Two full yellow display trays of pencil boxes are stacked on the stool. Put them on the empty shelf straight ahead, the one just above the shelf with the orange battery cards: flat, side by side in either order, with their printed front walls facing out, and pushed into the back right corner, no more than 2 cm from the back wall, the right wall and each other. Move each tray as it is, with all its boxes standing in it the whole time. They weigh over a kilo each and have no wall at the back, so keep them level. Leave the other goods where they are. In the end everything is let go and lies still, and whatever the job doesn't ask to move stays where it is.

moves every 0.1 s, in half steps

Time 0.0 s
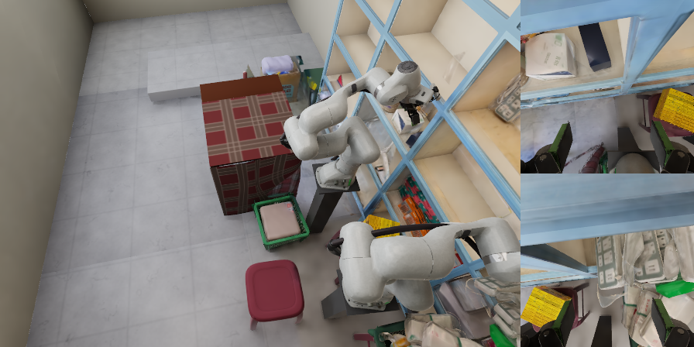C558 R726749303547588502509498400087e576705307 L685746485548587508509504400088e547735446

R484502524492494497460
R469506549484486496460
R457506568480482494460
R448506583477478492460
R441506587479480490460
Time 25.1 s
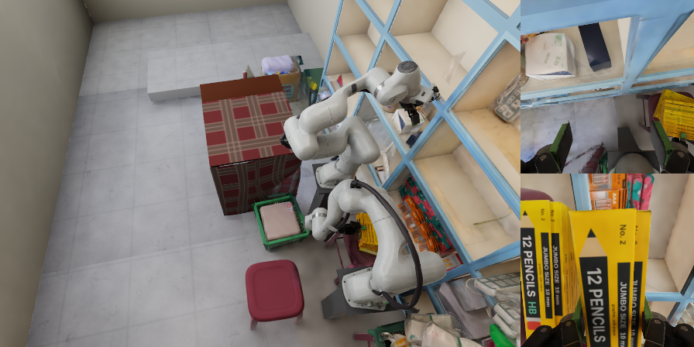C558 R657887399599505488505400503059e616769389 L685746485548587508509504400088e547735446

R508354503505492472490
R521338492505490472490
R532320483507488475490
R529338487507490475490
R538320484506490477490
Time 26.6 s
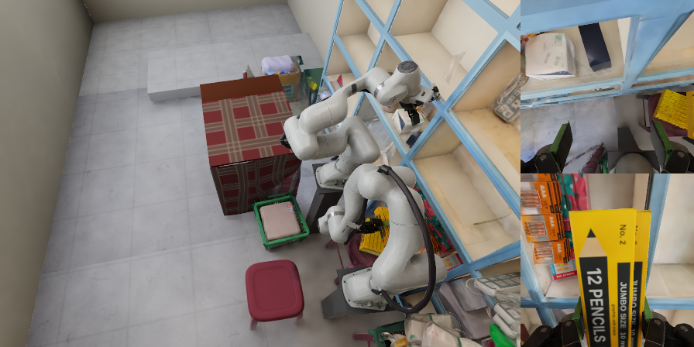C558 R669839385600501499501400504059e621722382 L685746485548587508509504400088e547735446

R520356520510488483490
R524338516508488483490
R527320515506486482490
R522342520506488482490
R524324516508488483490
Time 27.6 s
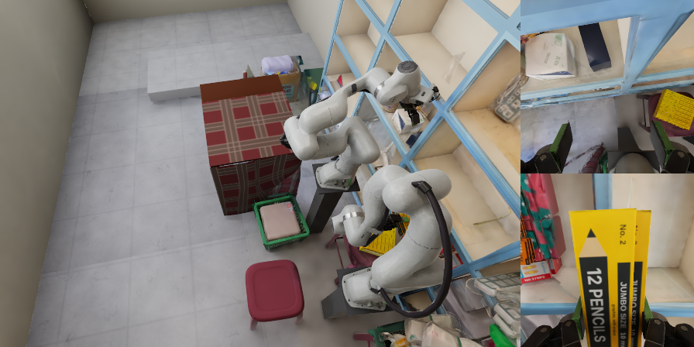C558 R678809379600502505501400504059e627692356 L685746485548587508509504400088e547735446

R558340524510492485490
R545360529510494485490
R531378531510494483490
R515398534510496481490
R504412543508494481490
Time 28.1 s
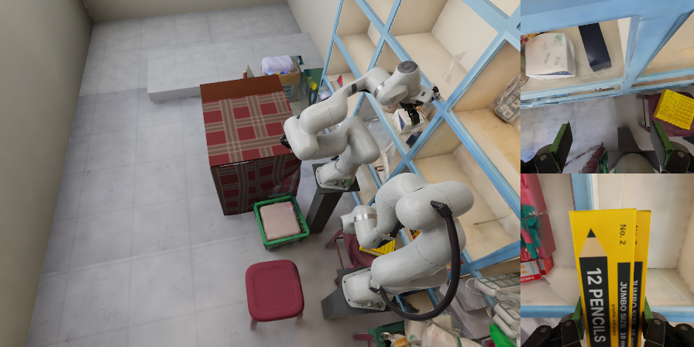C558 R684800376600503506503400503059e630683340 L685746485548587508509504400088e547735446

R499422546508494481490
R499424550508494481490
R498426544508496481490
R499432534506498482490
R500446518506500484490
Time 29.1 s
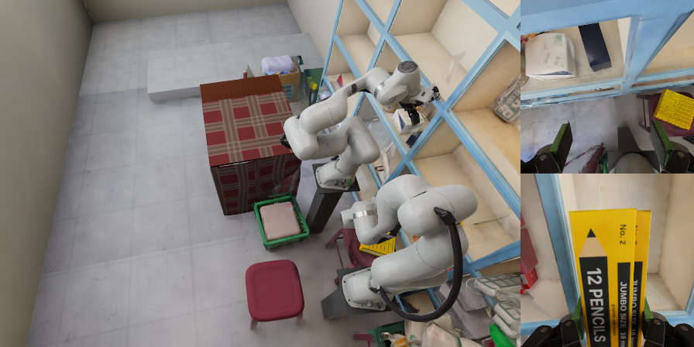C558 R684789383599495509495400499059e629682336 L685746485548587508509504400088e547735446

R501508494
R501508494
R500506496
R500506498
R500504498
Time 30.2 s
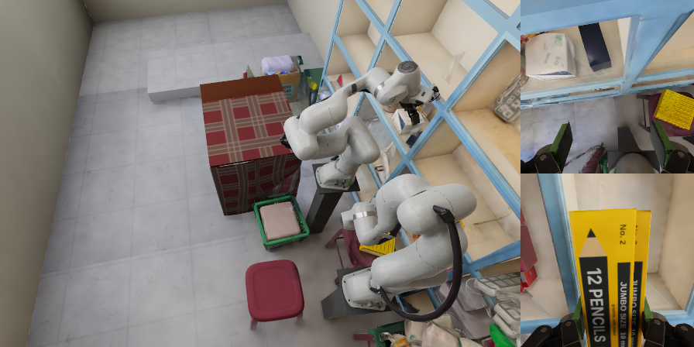C558 R685790382599494508494400500059e630682337 L685746485548587508509504400088e547735446

R580496480502502500490
R599496472
R606496464502504504490
R602496464501502506490
R600492462501502508490
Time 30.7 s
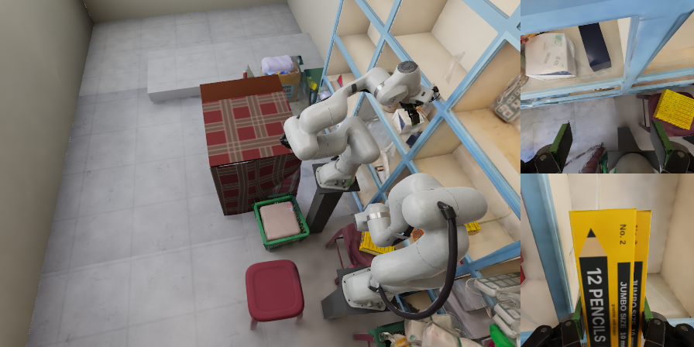C558 R700790379599492506492400501059e634682338 L685746485548587508509504400088e547735446

R598490464503500508490
R592488463503500506490
R592488461503498506490
R591490457503496506490
R576494461503496508490
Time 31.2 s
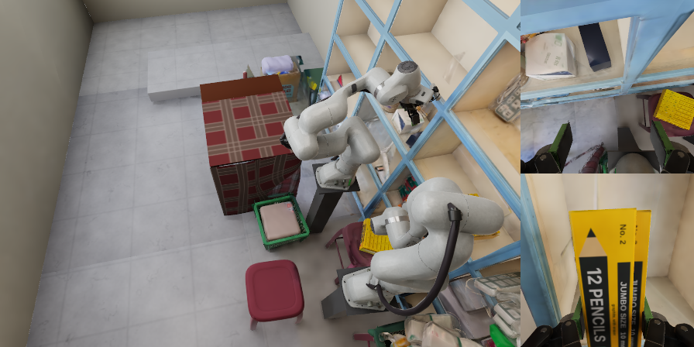C558 R719789374599492507492400501059e641681333 L685746485548587508509504400088e547735446

R577494457503496508490
R579492458503494508490
R568492463503494508490
R574490459503496508490
R577490457503496508490
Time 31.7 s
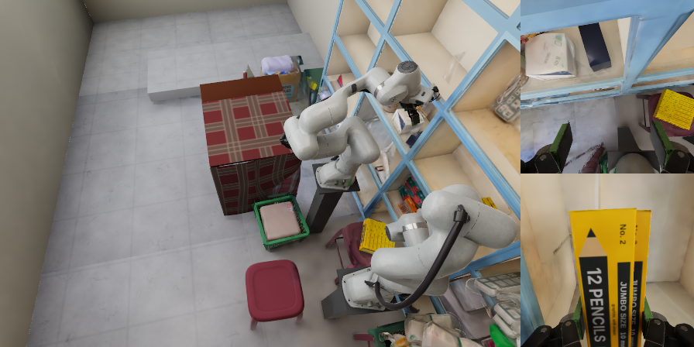C558 R734789368599494511494400501059e646680328 L685746485548587508509504400088e547735446

R564490464503496508490
R566492462503496510490
R568494465503496514490
R569496471502494518490
R573496471502496518490
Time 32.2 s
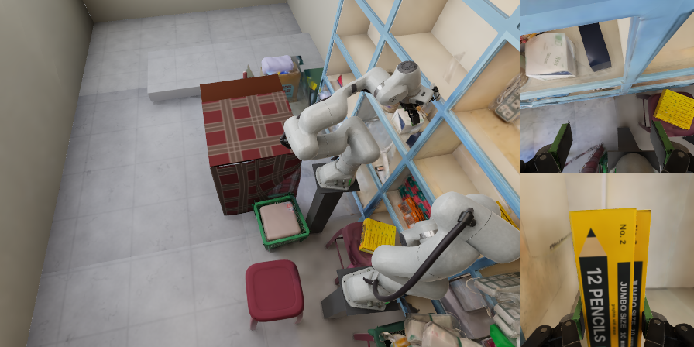C558 R746792363599500516500400502059e650679322 L685746485548587508509504400088e547735446

R569494473502496520490
R567494476500496520490
R558500482498496520490
R550504485498498520490
R539508488496498518490
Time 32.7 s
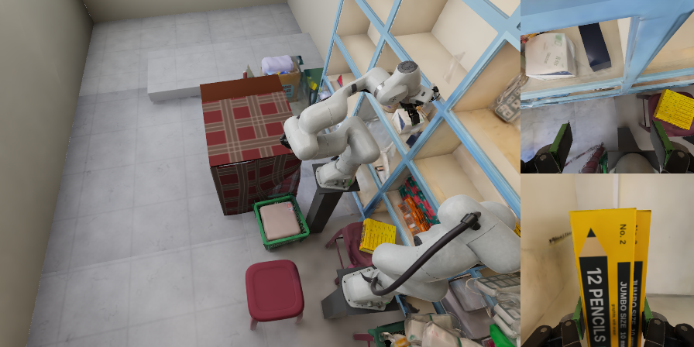C558 R755794361598510519510401502059e651679318 L685746485548587508509504400088e547735446

R533512491496498516490
R525506492497498512490
R519510492497500512490
R517514492497500512490
R515514491497500510490
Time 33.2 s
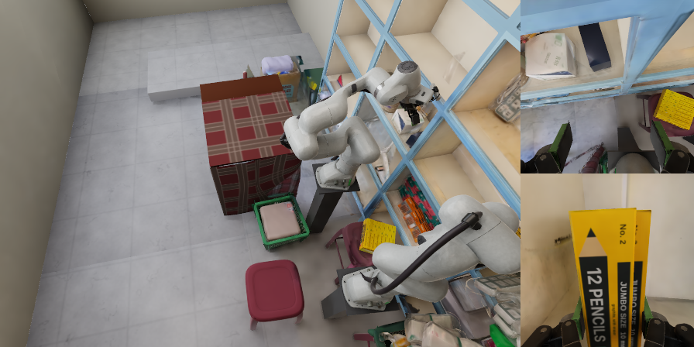C558 R757797361597516519516401503059e652679318 L685746485548587508509504400088e547735446

R517514490497500510490
R517516490497500510490
R517514492497500510490
R521512492499500510490
R523514492499500510490
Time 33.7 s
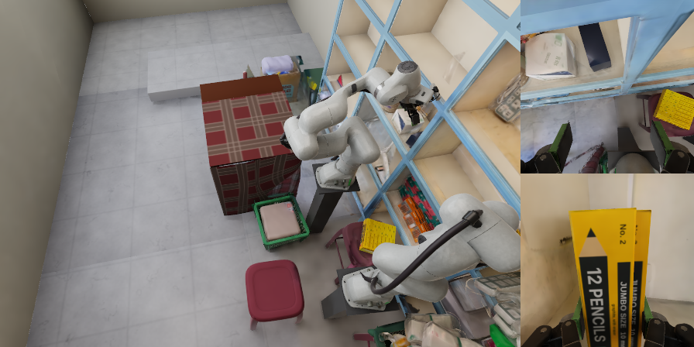C558 R758798361596518519517402504059e652680319 L685746485548587508509504400088e547735446

R521514490499500510490
R517514490499502510490
R515514487499502508490
R513514487499502508490
R511514487499502508490
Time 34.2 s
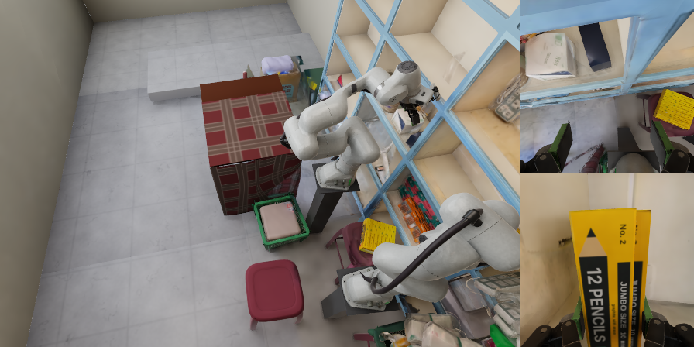C558 R759798362596518519518402504059e653680320 L685746485548587508509504400088e547735446

R511514487499502508490
R509512487499500508490
R507512491499500506490
R501510494
R499508494
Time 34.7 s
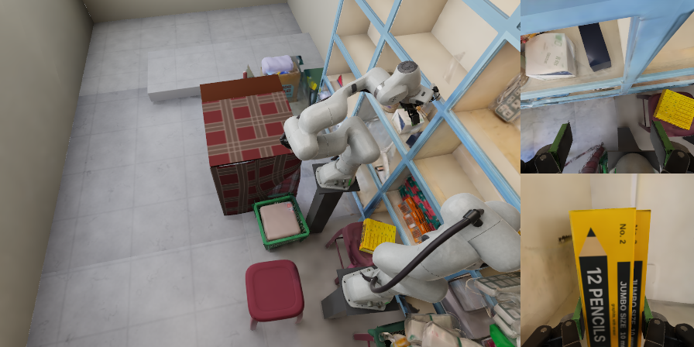C558 R760799361596520519520402504059e653680320 L685746485548587508509504400088e547735446

R499508494
R499508494
R499508494
R499508494
R499508494
R499508494
R499508494
R499508494
R508512497499502510529
R520516498496504518529
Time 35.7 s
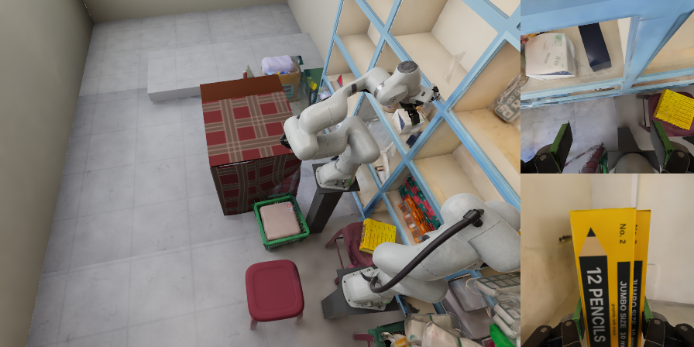C558 R761799361596522519522402504062e653680319 L685746485548587508509504400088e547735446

R528522499495506530529
R528526501493508533523
R522524500491508529511
R512528499491510529500
R508530499491510529500
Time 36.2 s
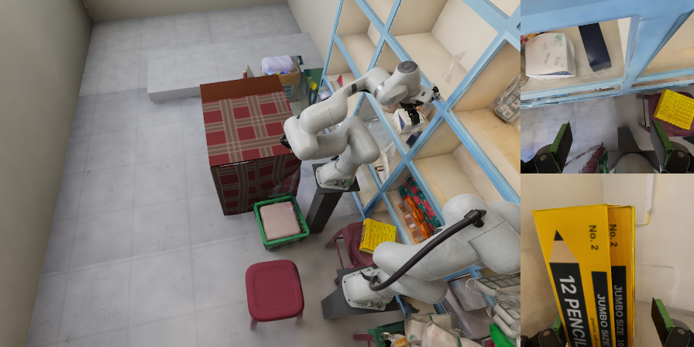C558 R765802360591538516538407505088e654680319 L685746485548587508509504400088e547735446

R506532501491510531500
R506530501491508527500
R502528500493510529500
R500528500493510531500
R498524502493508525500
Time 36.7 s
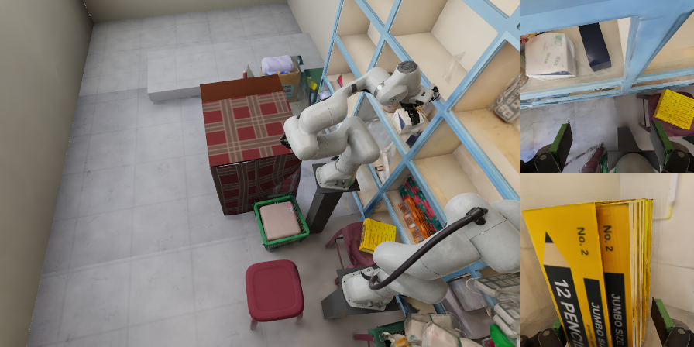C558 R766805360584552510552415505088e656680320 L685746485548587508509504400088e547735446

R498518504494506518500
R496514504497504510500
R495512506497502508500
R495510506497502506500
R495510506497502506500
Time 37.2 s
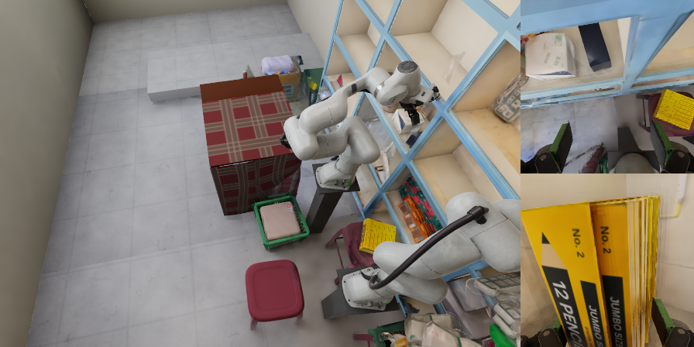C558 R767806359583556509556417505088e657681320 L685746485548587508509504400088e547735446

R495508506
R495506506
R495504508
R495502508
R495502508
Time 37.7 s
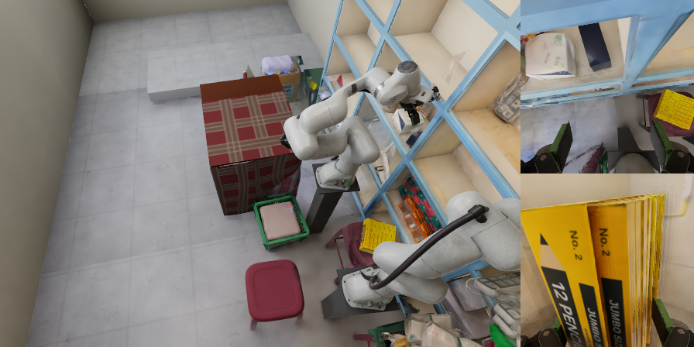C558 R767807359582557507557418506088e657681321 L685746485548587508509504400088e547735446

R495500508
R495500506
R495500506
R494500503
R494500503
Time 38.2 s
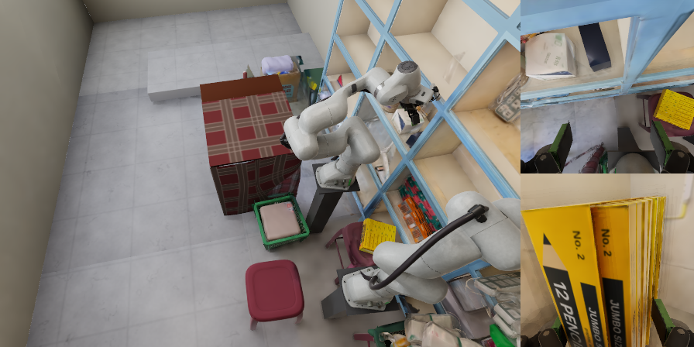C558 R766807360581557508557418506088e657681321 L685746485548587508509504400088e547735446

R496500502
R496500500
R496500500
R496500500
R496500500
R496500500
R496500500
R496500500
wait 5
R490502497499502506500
R480506494499504512500
R473504491499504514500
R469498489497502514500
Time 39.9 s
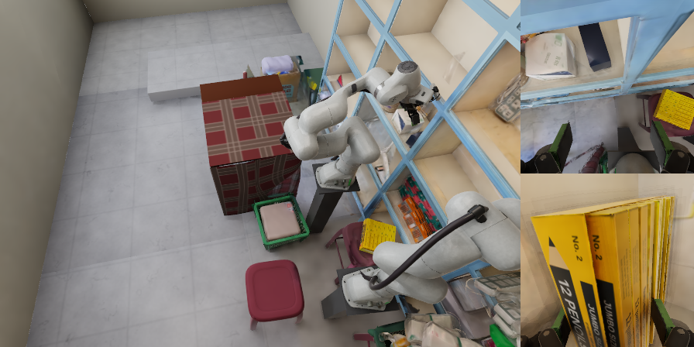C558 R764809361579562506561421504088e657681321 L685746485548587508509504400088e547735446

R463490484497502510500
R462486480497502506500
R468482481
R464472478
R454468475
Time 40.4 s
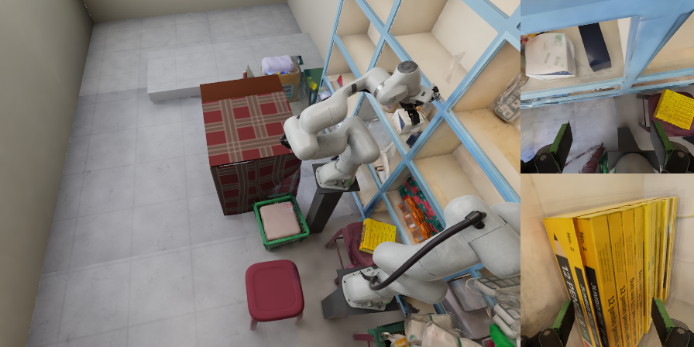C558 R758806360576564506564423503087e653679316 L685746485548587508509504400088e547735446

R460474476
R470486475
R482498474
R491508473494502501500
R497514474494502501500
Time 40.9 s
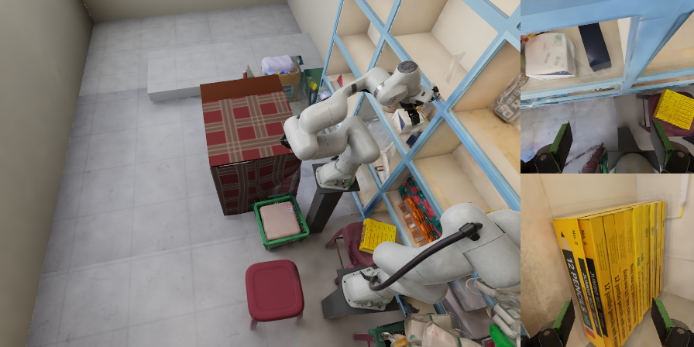C558 R754802360577564507564423502087e647678310 L685746485548587508509504400088e547735446

R498516476494502501500
R498514480494502501500
R499510486
R501506494
hold
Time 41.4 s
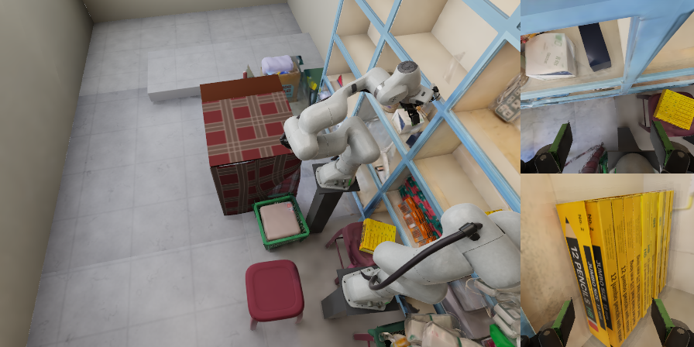C558 R754804357576564505564423504087e647678310 L685746485548587508509504400088e547735446

hold
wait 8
R514496503501500492500
R524490504501500486500
R525490507502500484500
R527492513503498486500
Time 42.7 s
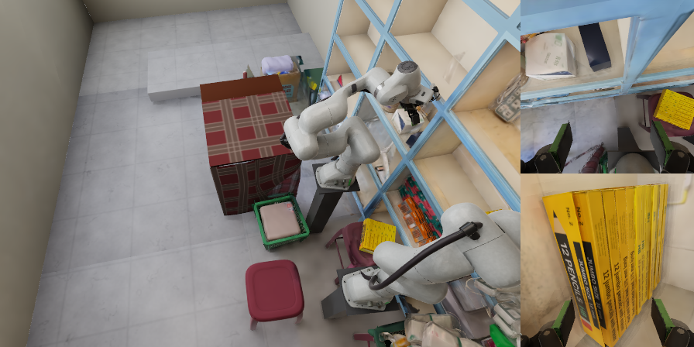C558 R756803356579561502561421504087e648678311 L685746485548587508509504400088e547735446

R525494515505496490500
R524496516505496490500
R526496517505496492500
R526498517505496492500
R526498517505494492500
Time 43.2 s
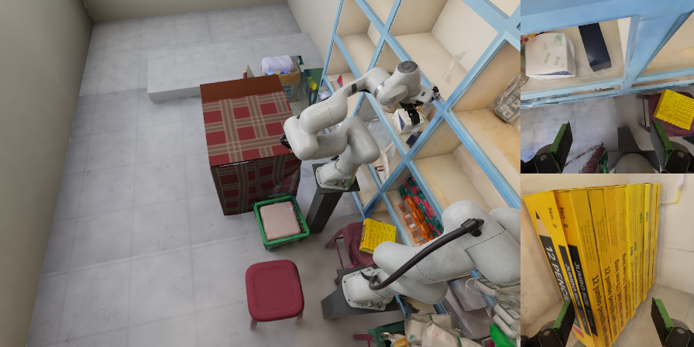C558 R759803356581558502558419504087e649679313 L685746485548587508509504400088e547735446

R521498516505494492500
R521496514505496494500
R521494514505496494500
R521494514505496494500
R521494514505496494500
R521494514505496494500
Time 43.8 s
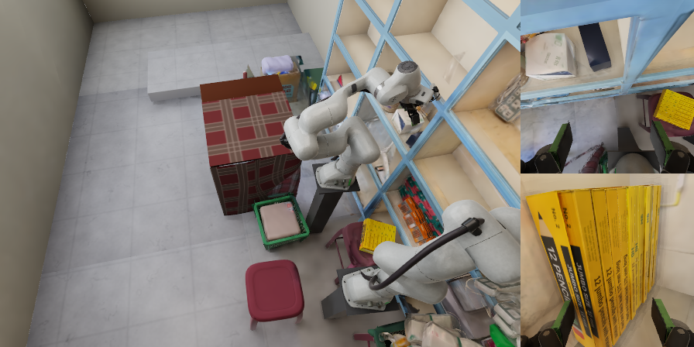C558 R760803356582558503558418504088e650679313 L685746485548587508509504400088e547735446

R519494514505498494500
R519494512504498496500
R517494512504498496500
R515494510
R511496507
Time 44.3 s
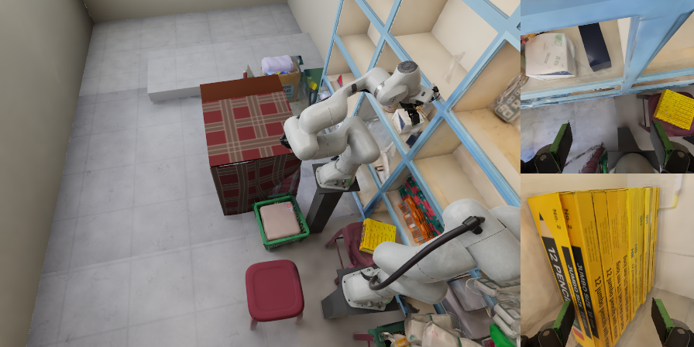C558 R761803357582557504557418504088e651679314 L685746485548587508509504400088e547735446

R509496507
R509496507
R509496507
R508496505
R508496505
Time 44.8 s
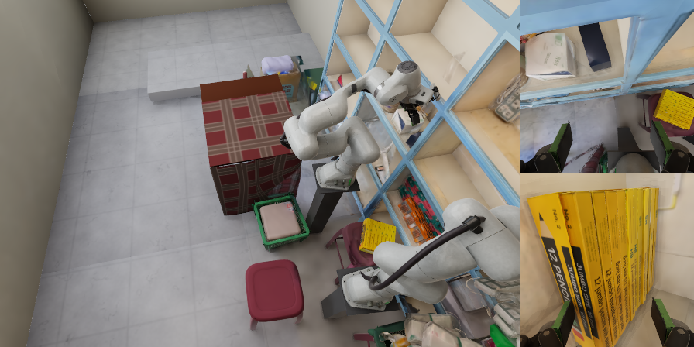C558 R761803357582557505557418504088e651679314 L685746485548587508509504400088e547735446

R508496505
R508496505
R508496505
R508496505
R506496505
R508496505
R508496505
R508496505
R482490502
R456486502502500502500
R428472501
R402460498502500504500
R398456492
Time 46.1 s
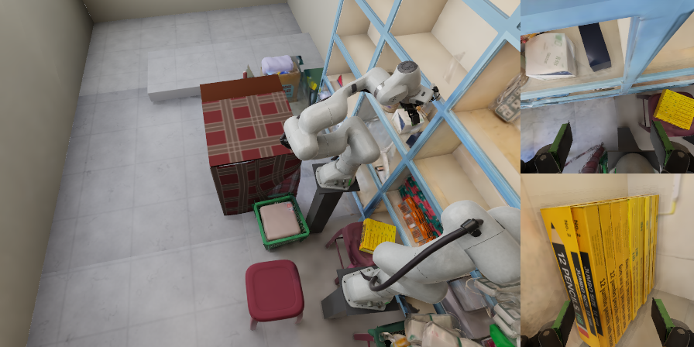C558 R758802359582558505557418504088e649679313 L685746485548587508509504400088e547735446

R388456495500502502500
R382462498
R375470504498506500500
R370480509498506498500
R372484511498506498500
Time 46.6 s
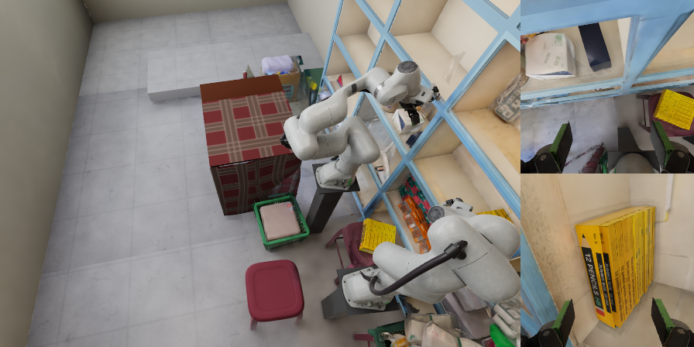C558 R743796364582558504558418501088e637678302 L685746485548587508509504400088e547735446

R372488513498506498500
R399490502e425516446
R403494502e432516453
R403498502496504500500
R397502506494506499500
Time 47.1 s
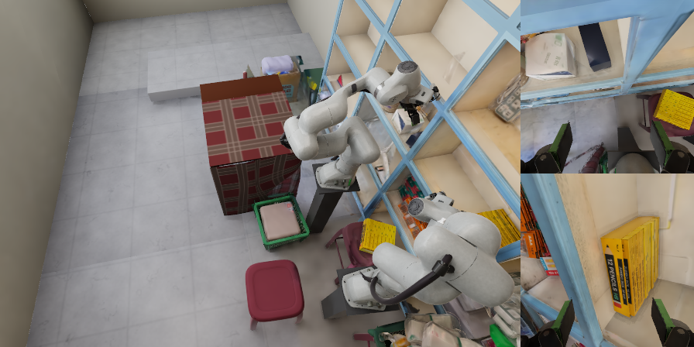C558 R725796371582557502557418498088e629679298 L685746485548587508509504400088e547735446

R416500500494504499500
R423512506494500499500
R429524509496498502500
R424536517
R437536510
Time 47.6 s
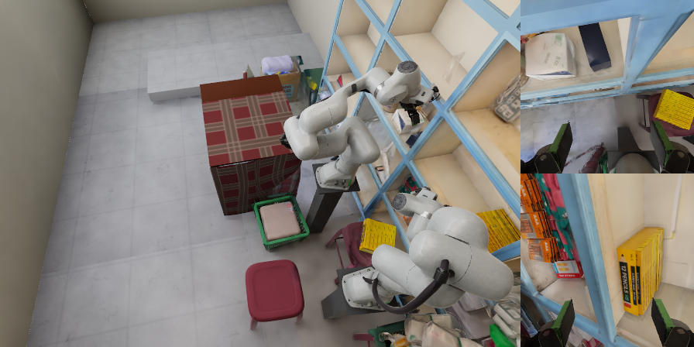C558 R713797379583556504556417500088e628679299 L685746485548587508509504400088e547735446

R436546514496500504500
R438554520493500505500
R435558530493500505500
R447548525495502506500
R449556525495502508500
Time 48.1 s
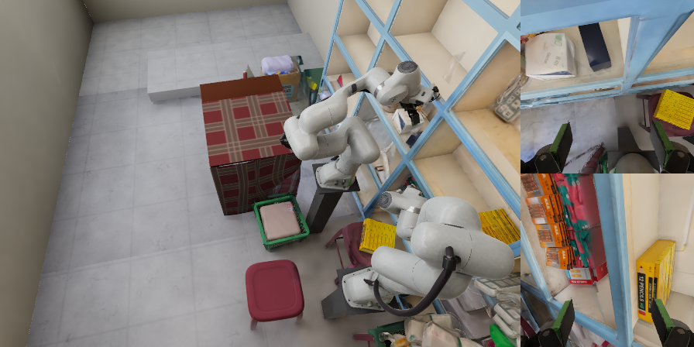C558 R702804387582557507557418502088e632678308 L685746485548587508509504400088e547735446

R449564523495502508500
R445570525493502507500
R450584515493504511500
R457596506493506513500
R466606495492508515500
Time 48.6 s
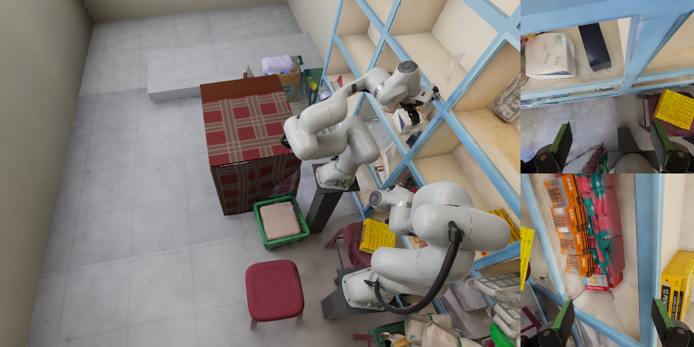C558 R694817393579561508561421503088e637679323 L685746485548587508509504400088e547735446

R479582490493506513500
R481582490495504514500
R479584494497500514500
R477594494496500516500
R481578488497500514500
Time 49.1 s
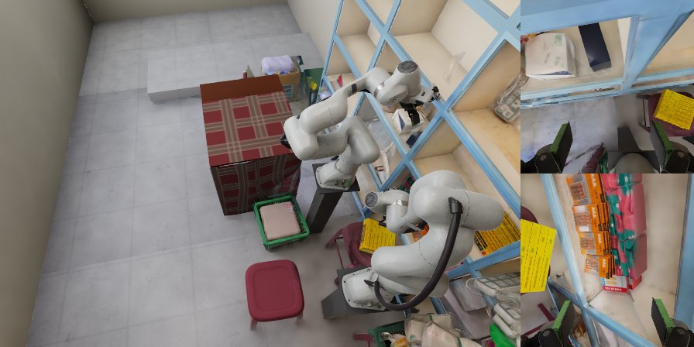C558 R691830394575566506566425503088e644682337 L685746485548587508509504400088e547735446

R481584488496502516500
R481588490496502518500
R481596490496502520500
R485580486496502516500
R485584486496502518500
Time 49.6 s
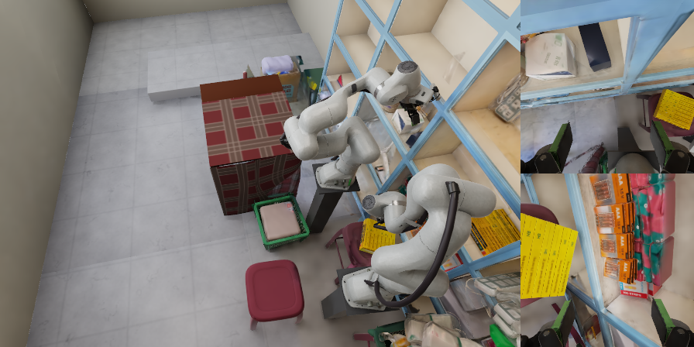C558 R687846396570572505572430504088e651690352 L685746485548587508509504400088e547735446

R483588486496502518500
R481590488496502520500
R483576484496504518500
R485570484496504516500
R487560485497502514500
